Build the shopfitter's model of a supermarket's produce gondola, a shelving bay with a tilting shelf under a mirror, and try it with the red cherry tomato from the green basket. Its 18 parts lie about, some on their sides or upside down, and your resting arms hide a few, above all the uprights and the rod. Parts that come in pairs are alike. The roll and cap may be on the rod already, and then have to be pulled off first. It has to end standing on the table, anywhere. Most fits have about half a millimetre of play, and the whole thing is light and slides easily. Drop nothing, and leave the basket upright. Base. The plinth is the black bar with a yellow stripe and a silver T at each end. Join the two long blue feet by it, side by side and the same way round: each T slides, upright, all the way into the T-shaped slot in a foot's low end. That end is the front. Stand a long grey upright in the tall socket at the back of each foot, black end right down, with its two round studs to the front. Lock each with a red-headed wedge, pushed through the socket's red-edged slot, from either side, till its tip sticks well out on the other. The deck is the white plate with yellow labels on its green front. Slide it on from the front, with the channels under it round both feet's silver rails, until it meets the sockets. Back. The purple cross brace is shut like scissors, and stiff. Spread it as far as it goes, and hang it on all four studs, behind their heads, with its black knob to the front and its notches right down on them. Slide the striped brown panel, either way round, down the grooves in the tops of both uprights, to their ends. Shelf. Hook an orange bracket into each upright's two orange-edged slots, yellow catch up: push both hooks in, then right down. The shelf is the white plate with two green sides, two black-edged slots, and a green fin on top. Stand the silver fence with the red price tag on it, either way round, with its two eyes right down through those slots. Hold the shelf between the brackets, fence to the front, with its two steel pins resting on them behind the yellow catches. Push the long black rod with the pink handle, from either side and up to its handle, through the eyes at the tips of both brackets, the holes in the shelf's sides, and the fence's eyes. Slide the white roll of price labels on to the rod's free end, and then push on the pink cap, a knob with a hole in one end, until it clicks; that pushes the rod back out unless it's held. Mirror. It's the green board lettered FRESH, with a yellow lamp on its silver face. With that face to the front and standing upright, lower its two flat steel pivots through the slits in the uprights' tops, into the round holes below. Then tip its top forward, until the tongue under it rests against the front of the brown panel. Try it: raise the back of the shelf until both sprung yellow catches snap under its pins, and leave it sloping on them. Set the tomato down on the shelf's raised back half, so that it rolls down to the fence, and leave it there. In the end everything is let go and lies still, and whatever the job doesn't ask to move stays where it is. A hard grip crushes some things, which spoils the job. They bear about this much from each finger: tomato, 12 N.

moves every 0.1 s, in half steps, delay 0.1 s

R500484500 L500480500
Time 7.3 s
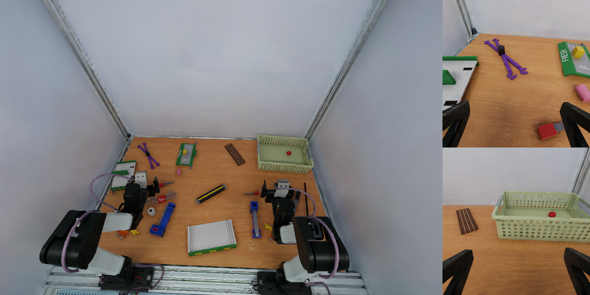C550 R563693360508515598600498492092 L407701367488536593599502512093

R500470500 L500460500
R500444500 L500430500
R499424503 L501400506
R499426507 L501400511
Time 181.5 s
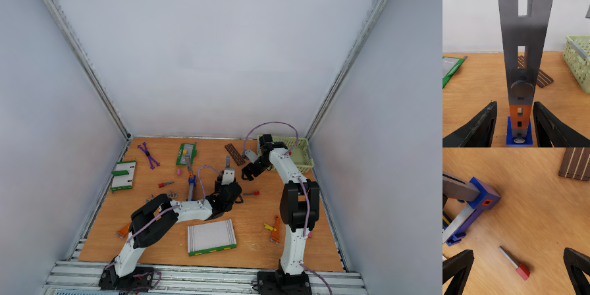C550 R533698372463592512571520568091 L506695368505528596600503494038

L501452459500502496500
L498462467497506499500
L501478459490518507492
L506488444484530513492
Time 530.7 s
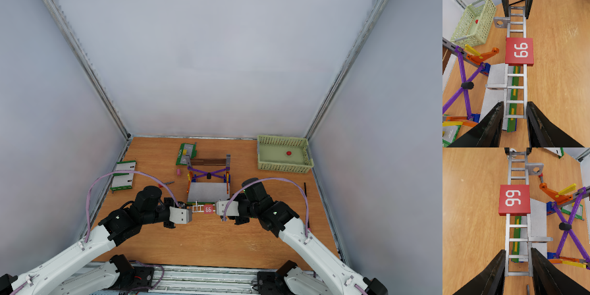C550 R501673320435569532495454589025 L470674318574558534506545411025

L499500498500500500519
hold
hold
hold
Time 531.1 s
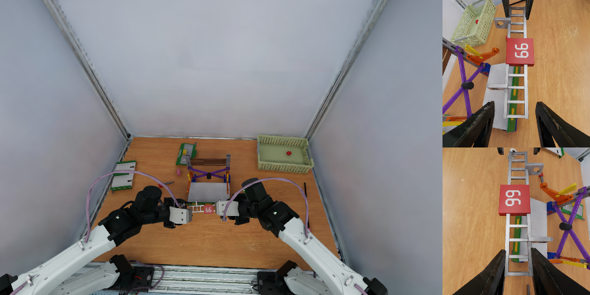C550 R501673320435569532495454589025 L470673318574558534506545411043

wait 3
L482488492
L466476484
L451466476
L443462474
L458480477493502504500
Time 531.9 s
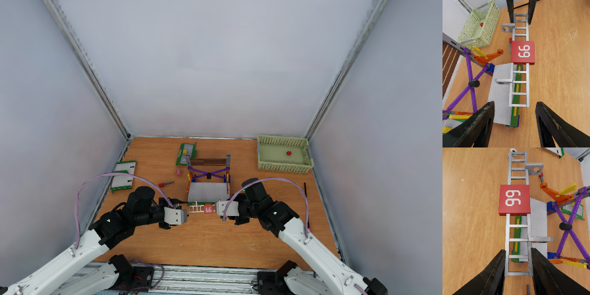C550 R501673320435569532495454589025 L466668317575555537508547412043

L475502479490504507500
L491516482490504507500
L494520489490504507500
L496516493492502506500
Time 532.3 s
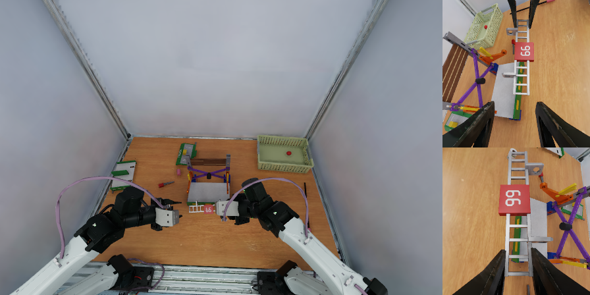C550 R501673320435569532495454589025 L462664314575555537508547412043

L497514495493502504500
L496510497
L497504499
hold
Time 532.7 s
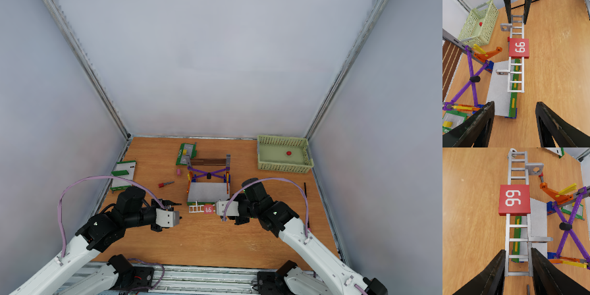C550 R501673320435569532495454589025 L462666314574557534506545411043

hold
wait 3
R500486504491502500490 L505496502506498506500
R500476509480504501490 L510492502511496512500
R501450518459510504490 L515482499522494524489
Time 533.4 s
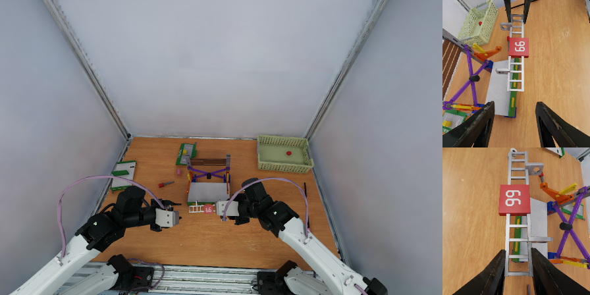C550 R501673320436570531495456589025 L462666314574558534506545411043

R502426524443514508490 L517476498530488534489
R502420512425520513490 L512464501541482539492
R502432490413522515490 L504458507549474542500
R491462450403522518490 L495458507555468539500
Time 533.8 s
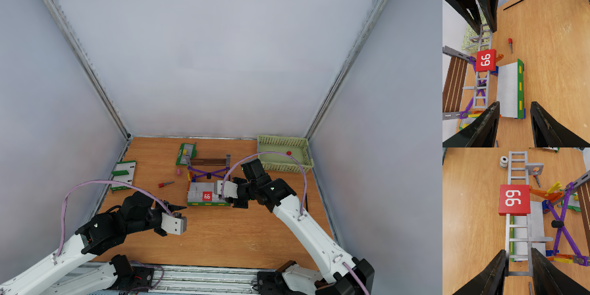C550 R500661329435573520506479598025 L469659309567561542495560420033

R483480425396524522490 L491456505560466536500
R475490411398524521490 L488456504563464528500
R473484415404524520490 L487450505564464522500
R474478435424520518490 L488462524554468512500
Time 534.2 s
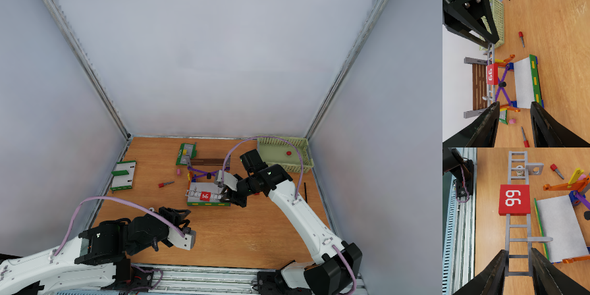C550 R498661323432573499517517597025 L472654305558558558488576436033

R476476447440514514490 L490472541541470505500
R484476461459508513490 L492484549527474499500
R489480472472502508490 L499494544520482499500
R493482479481500508490 L496498531514486497500
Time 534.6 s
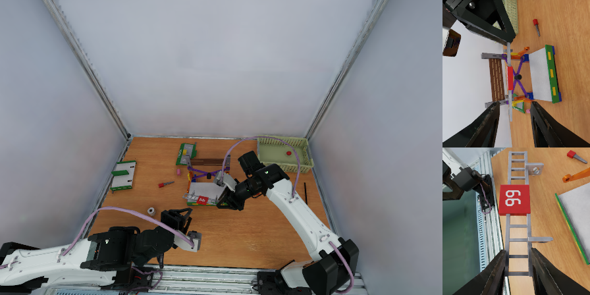C550 R496661318428568488524541588025 L473652307550550571488585448033

R494484480488498507490 L495502521511490499500
R493484483490496507490 L494506514509492500500
R494484485492496506490 L493506513507492501500
R495486487494496506490 L490508512507490501500
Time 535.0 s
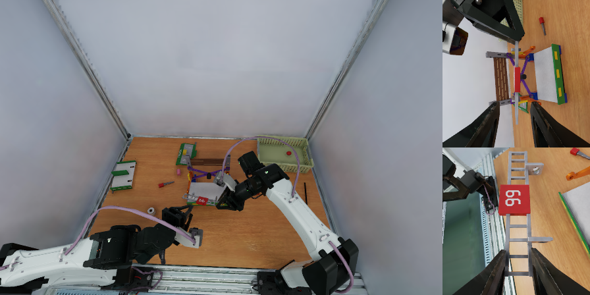C550 R495660316427566485524546586025 L474651309550548572489586450033

R495488491496498505490 L490508512507490501500
R497494495 L491506509504492500500
L494502506504494498500
L497498504
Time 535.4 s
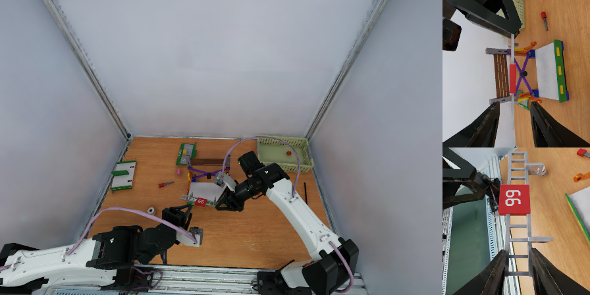C550 R495658315425564483522548585025 L473652310547547575490587452033

hold
hold
hold
hold
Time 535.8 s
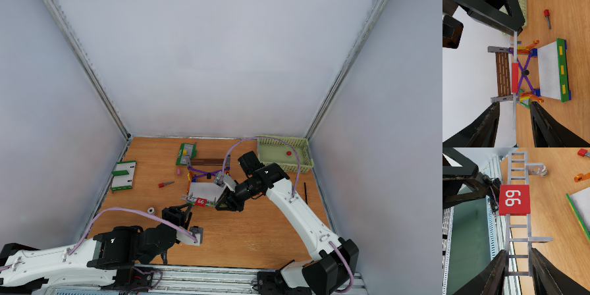C550 R495658315425564483522548585025 L473652311546546576491588453033

hold
hold
hold
L508508511
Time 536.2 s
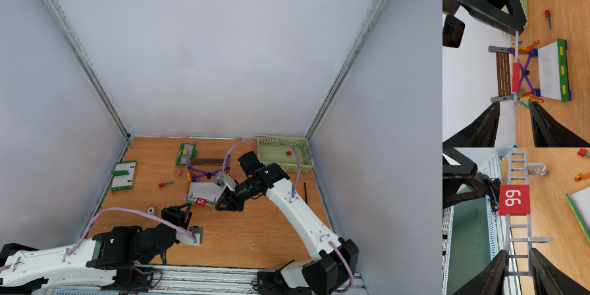C550 R495658315425564483522548585025 L473652311546545576492588453033

L515514519
L519518526
L521516518497504504500
L524512515499506503500
L522508511499508503500
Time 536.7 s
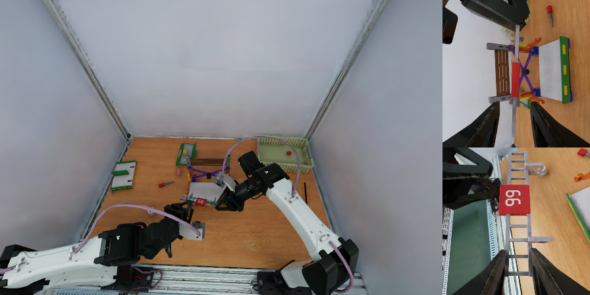C550 R495658315425564483522548585025 L474654314544546577493587452033

L519506515499506503500
L519510515499506503500
L518512513500506504500
L520512512499506503500
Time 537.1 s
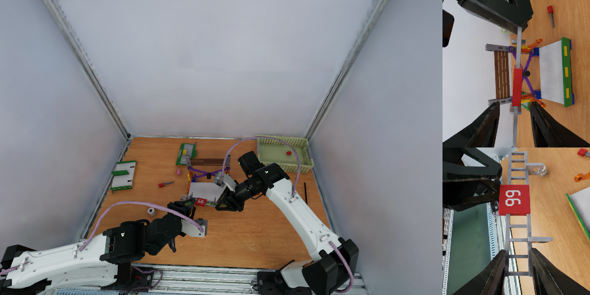C550 R495658315425564483522548585025 L475655317544546577493587451033

L516510509499506503500
L514508506499506503500
L511506503499506503500
L509504500499506503500
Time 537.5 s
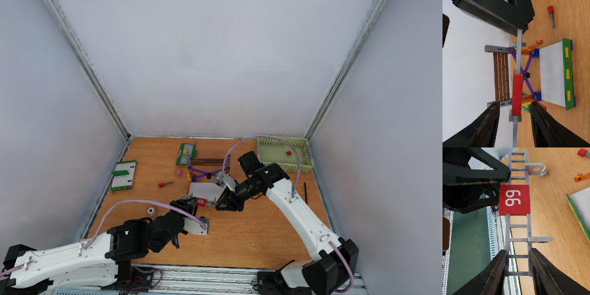C550 R495658315425564483522548585025 L477655318545546576493587451033

L507504501500506504500
L507504501
L504502500
hold
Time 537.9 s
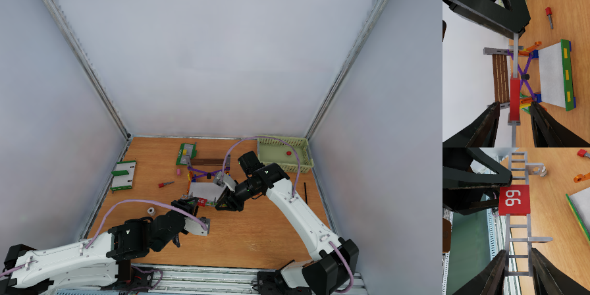C550 R495658315425564483522548585025 L477656318546547575491587451033

hold
hold
hold
L498498501501498497468
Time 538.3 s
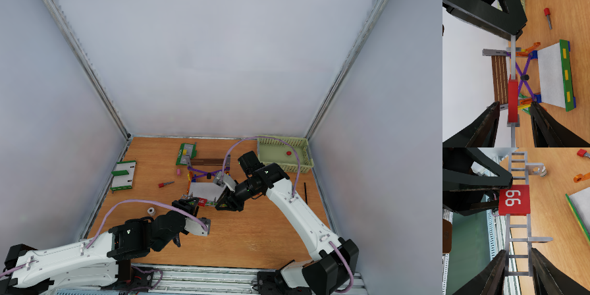C550 R495658315425564483522548585025 L478656318546548575490587451033

L498498501501498497468
L498498501501498497481
L497500499500500500494
L497500499500500500494
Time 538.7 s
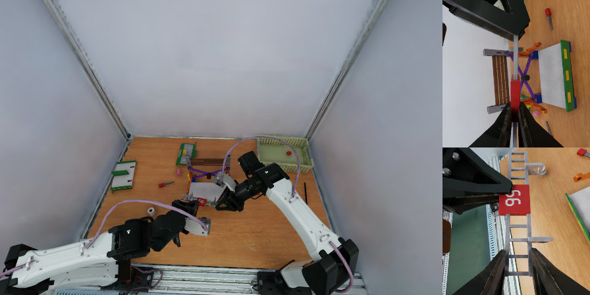C550 R495658315426565483523548585025 L478656318546547575490587452007

L497500499500500500494
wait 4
R500500500500500500518
R500500500500500500518
R500500500500500500517
hold
hold
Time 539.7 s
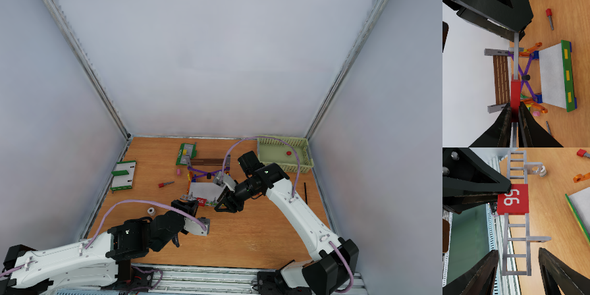C550 R494658315425564483523548585042 L477656318546546575491587452007

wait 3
R518486504
R535472506
R550458509
R558454507
R541472496493494499500
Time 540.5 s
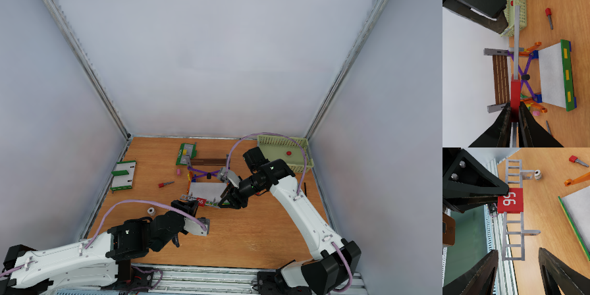C550 R499654318425565487524545586042 L477656318546547575490587452008

R524488485491492500500
R507498480489492501500
R501498481492494502500
R500496487493496504500
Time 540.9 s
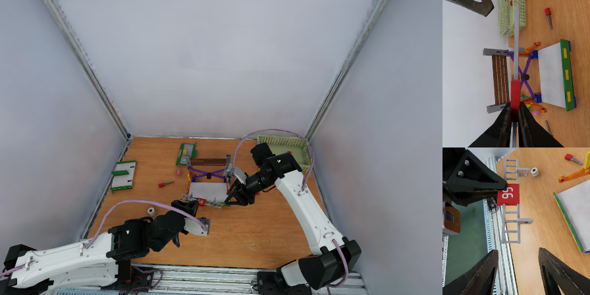C550 R503652319426566486524545586042 L477656318546547575490587452008

R499494489493498504500
R498496492495498503500
R498496496
hold
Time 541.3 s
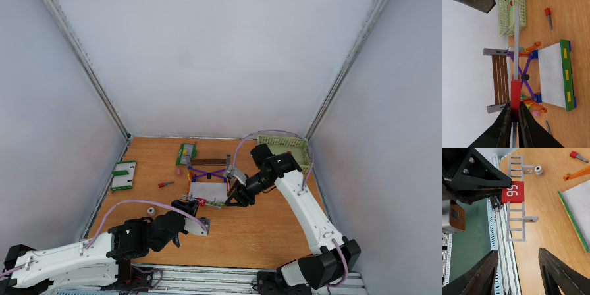C550 R503652317426565484523547585042 L477656318546547575490587452008

hold
hold
hold
hold
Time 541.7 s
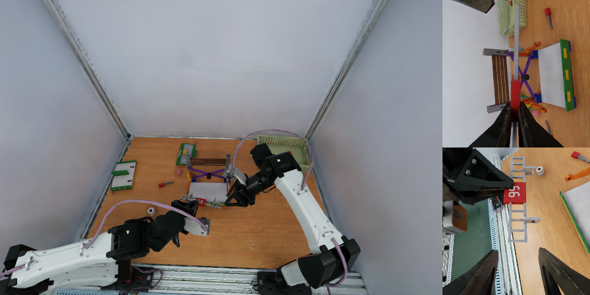C550 R503651317426565483522548585042 L477656318546547575490587452008

R489482497503502496500 L486496516494492494494
R479464491504504491500 L470494532491484487494
R460424476510512485540 L433488561480466475494
R447400460512520480540 L406480578473452462494
R448384449513530482536 L380470580469442451494
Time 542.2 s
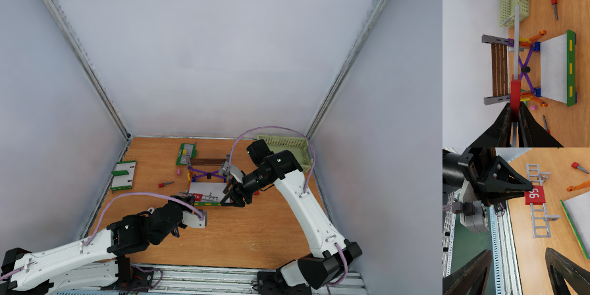C550 R498642315426565486521543588068 L471657325539549578499585447008

R454378448511540487511 L370462574469438442494
R451422492518536491507 L366460558470438436494
R439462539525528491500 L366466547471438434494
R415524600537514489500 L384486555467440443494
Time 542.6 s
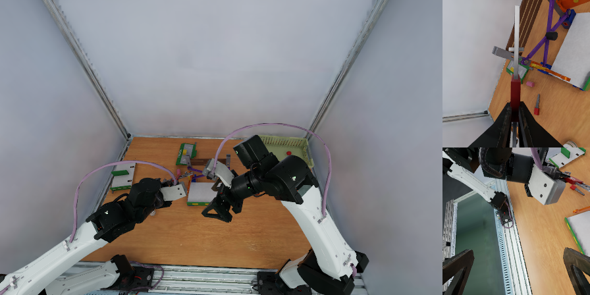C550 R488621304425566499527532591091 L445653340519553582544570444008

R390554638551500489500 L404504570464442449494
R376564650564488493500 L423534593458444459494
R372560650575480496500 L431562609452446465494
R368556643582476497500 L426584608449448468494
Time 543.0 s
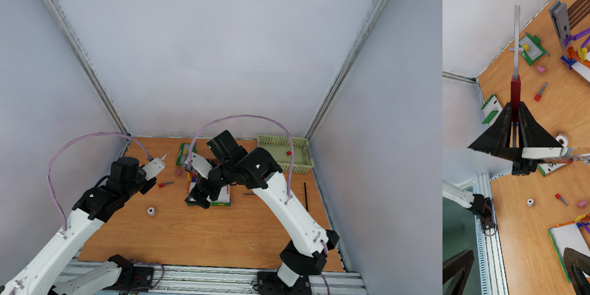C550 R474631319430571505525518595091 L429653352505562578571553453008

R367554637586472499500 L415582600453448468494
R366558631588472498500 L404572583462448468494
R364558627589472500500 L400566576469448467494
R365562620590472499500 L395578563469450467494
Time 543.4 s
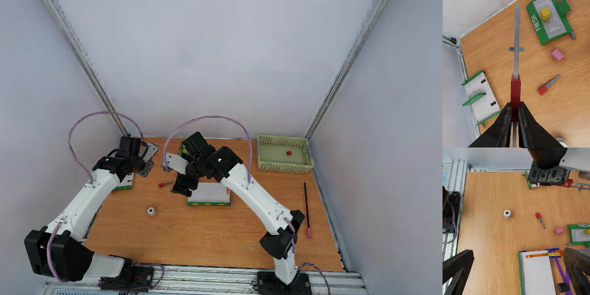C550 R455646336431571514509489599091 L413670369493581558588532466008

R365566616590472499500 L392588556469450467494
R367572608591474497500 L388594542469450467494
R369576602591474497500 L388594533471448468494
R373578593593476496500 L392592519474450469494
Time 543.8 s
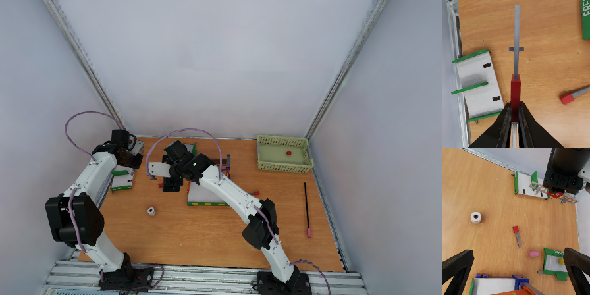C550 R435667350432568525487455588091 L391688379490592539599514491008

R374580586594476497500 L398590509477452469494
R388584583591478497500 L428578502484464474494
R398586582588480496500 L456566499489474479494
R431576587575486496500 L488542499495486487494
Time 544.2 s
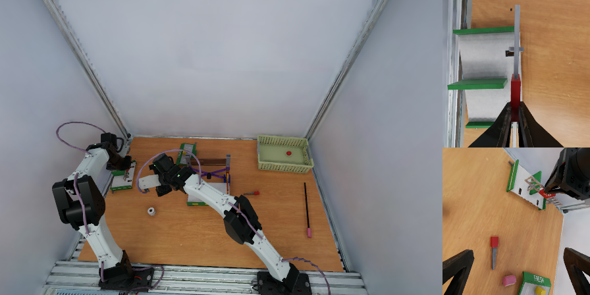C550 R420686357431564534471433569091 L376702380493596527599505511008

R454560593563492498500 L503524505502494490494
R475526581547498502500 L506510508503498494494
R487496573538502507500 L506506503503498494494
R494472557530506509500 L506508499
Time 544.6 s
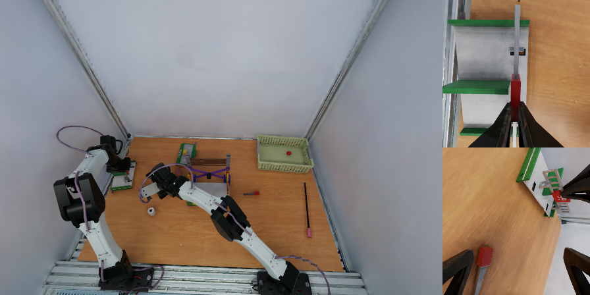C550 R413705364430560539460422548091 L375705381494596526599502514008

R498460547524510510500 L507508496
R497460536519510510500 L507508496
R495466530516510509500 L506508494
R497470529514510509500 L506508494
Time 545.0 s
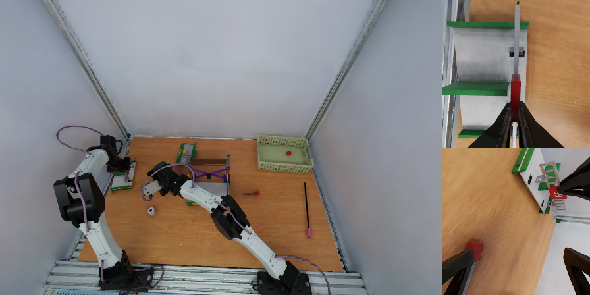C550 R413704367430558541460420545091 L375705381495596527599501514008

R496470527514512509500 L503506496
R497474524511510508500
R499480519507508505500
R500486513505506504500
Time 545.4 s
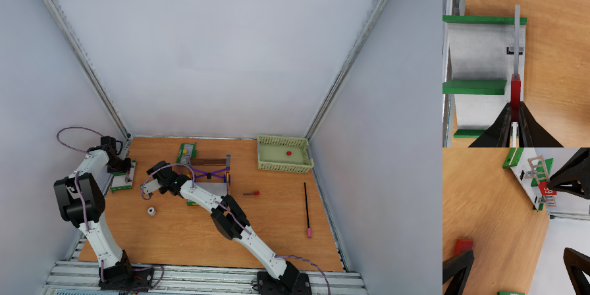C550 R413701370430554546463417542091 L376706380497597526599499515008

R500492504
hold
R501506497
R503508496
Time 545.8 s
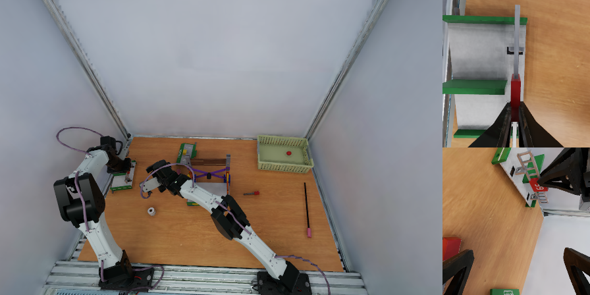C550 R413699371429551549466415540091 L376706380497597526599499515008

R503510496
R502510495
R503510496
R502508495
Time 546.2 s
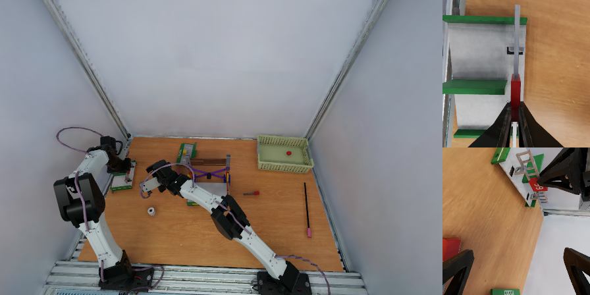C550 R413699371429551549466415541091 L376706380497597526599499515008

R503510496
R503510496
R504508498
R504508498 L498502501
R503508496 L497506499
R503508496 L497508499
R503506496 L497510499
L498514496
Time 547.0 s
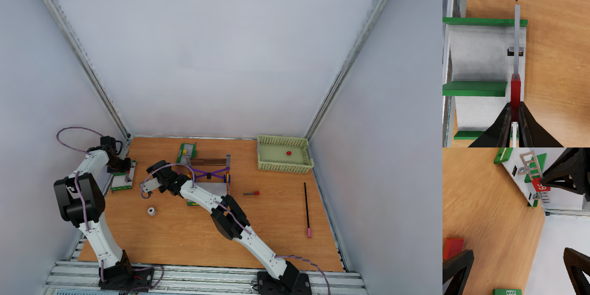C550 R413700371430553548465416542091 L375706381497596527599499515008

L500518496
R501494502 L502522495
R498492501 L502522495
R498492501 L500516496
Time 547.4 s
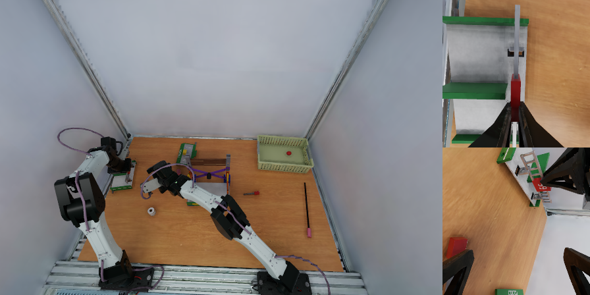C550 R413701371430553548465416542091 L375708381497596527599499515008

R498492501 L500512496
R499492503 L500512496
R498492501 L500512496
R498492501 L500512496
R498492501 L500512496
R499492503 L500512496
R498492501 L500512496
R498492501 L500512496
R498492501 L500512496
R498492501 L500512496
R498492501 L500512496
R498492501 L500512496
R499492503 L501492497
R498492501 L500472500
R498492501 L501476497
R498492501 L502480495
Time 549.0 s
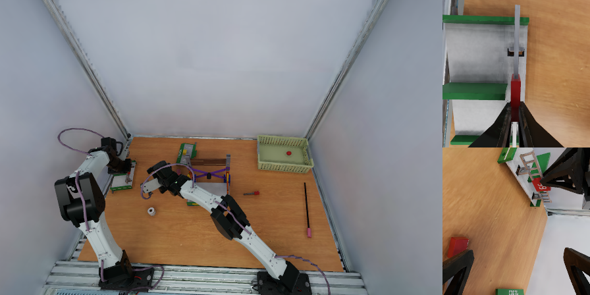C550 R413701371430553548465416542091 L375708381497596527599499515008

R498492501 L500484496
R498492501 L500486496
R498492501 L500488496
R499494503 L500488496
R499492503 L502490495
R498494501 L502492495
R498494501 L502492495
L502492495
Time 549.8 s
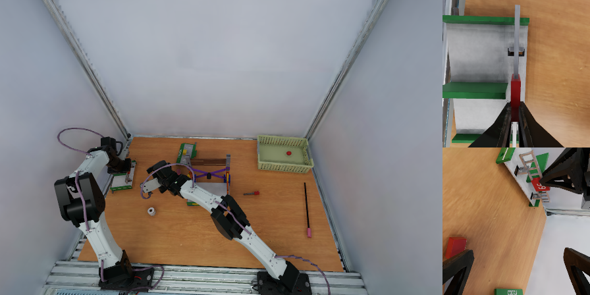C550 R413700371430553548465416542091 L375708381497596526599499515008

L502492495
L502492495
L502492495
L500492496
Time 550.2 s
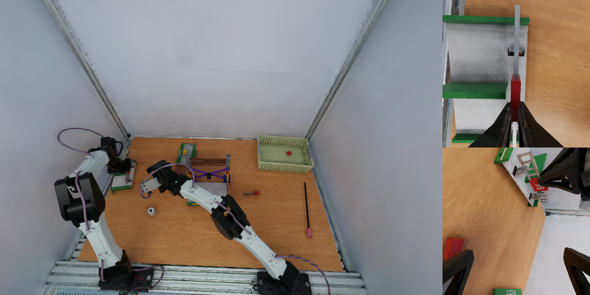C550 R413700371430552548466416542091 L375708381497596526599499515008

L501492497
L501492497
L502492499
L500492500
L499490503
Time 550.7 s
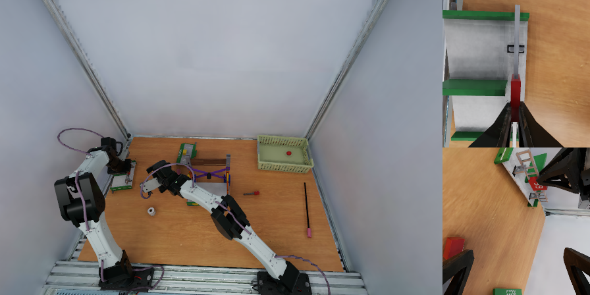C550 R413700371430552549466416542091 L375708380497597525599499515008

L499490503
L499490503
L498490505
L498490505
L497492504
L498492505
L498492505
L499496503
L499498503
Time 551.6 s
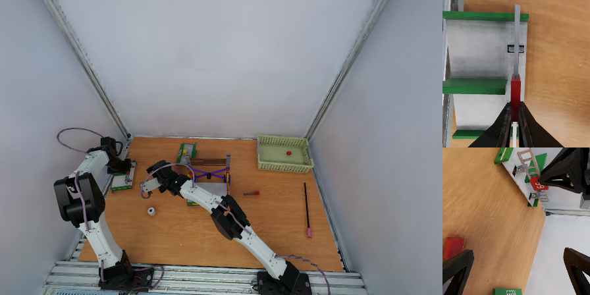C550 R413700371430552549466416542091 L375707380497597525599499515008

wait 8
L502502504501502502494
L502504504
L502506504
L501510502
L501514502
L501518502
L502524499
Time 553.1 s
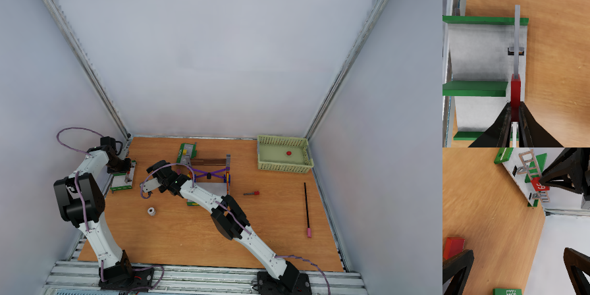C550 R413700371430552549466416541091 L375707381497596527599499515008

L503524496
L503526494
L504526491
L505526488493500499494
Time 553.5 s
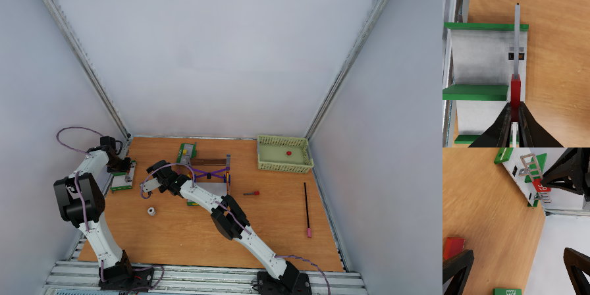C550 R413700371430552549466416541091 L375707382496596529599500515008

L505526488493500499494
L505526488493500499494
L505526488493500499494
L505522493
L504514498
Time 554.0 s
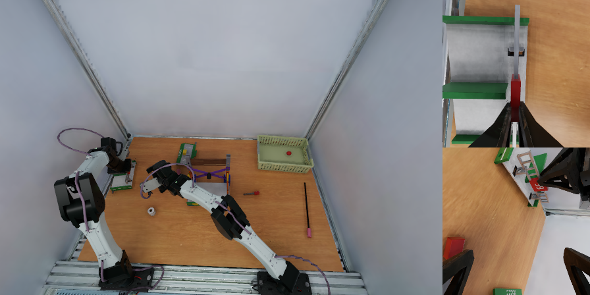C550 R413700371430553548466416542091 L375708381496596527599499515008

L503510501
L502510499
L502510499
L502508499
L500506500
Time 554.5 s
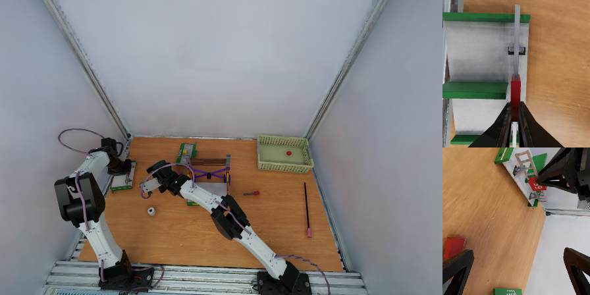C550 R413700371430553548466416542091 L375709380496596526599500515008

hold
hold
hold
hold
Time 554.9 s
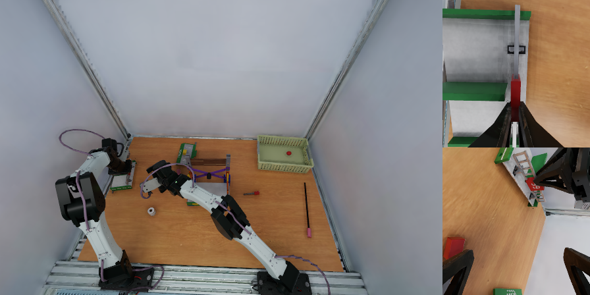C550 R413700371430553548466416542091 L375710380496597526599500515008

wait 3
L500504500
L500510500
L500510500
L500516500
L500520500
L500520500
L500518500
